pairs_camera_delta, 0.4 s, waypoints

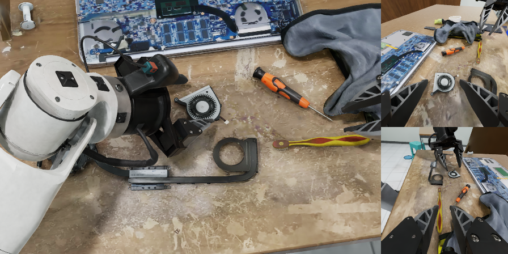R 218 -9 795, -74 24 63, -3 -94 34, 27. L 1 -34 837, 64 -6 76, 48 80 -35, 69. Camera 790, 0 -40 -92

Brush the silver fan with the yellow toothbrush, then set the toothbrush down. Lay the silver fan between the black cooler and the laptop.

R: position x=-11 y=+29 z=+37 rotation rx=+7.9 ry=+5.6 rz=+8.0 grip=-1 | L: position x=+10 y=+7 z=+26 rotation rx=+0.9 ry=+1.6 rz=+0.3 grip=-1
